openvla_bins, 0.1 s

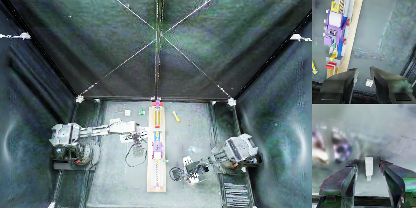R 235 425 1134, 22 36 90, -28 -86 42, 33. L -105 186 958, -2 41 91, -97 23 -12, 21. Camera 1216, 2 -45 -89

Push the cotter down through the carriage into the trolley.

128 128 128 128 128 128 135 128 128 128 128 128 128 87
